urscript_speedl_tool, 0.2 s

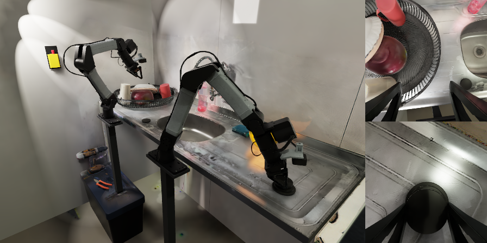R 358 505 669, 48 86 -17, -34 0 -94, 62. L -290 300 1490, 43 86 28, 55 0 -83, 72. Camera 664, 0 39 92, 100 0 0

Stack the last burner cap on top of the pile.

speedl(in_tool([-0.006, 0.001, 0.004, 0.00, 0.00, 0.00]), a=5) # right
rq_move(103) # right
speedl(in_tool([0.000, 0.000, 0.000, 0.00, 0.00, 0.00]), a=5) # left
rq_move(67) # left
